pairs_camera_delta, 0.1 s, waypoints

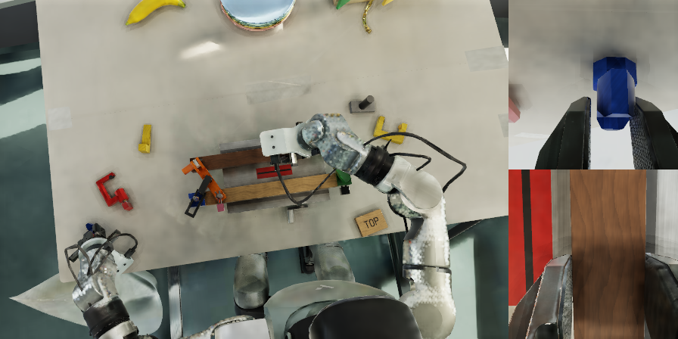R 62 -38 766, -42 19 89, -14 -98 14, 30. L -372 142 796, -45 -34 82, -72 69 -11, 16. Camera 833, 0 -16 -99

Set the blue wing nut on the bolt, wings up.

R: position x=+0 y=+0 z=+0 rotation rx=-0.7 ry=-0.1 rz=-0.3 grip=-30 | L: position x=+13 y=-5 z=-21 rotation rx=-0.6 ry=+0.4 rz=-0.4 grip=-16
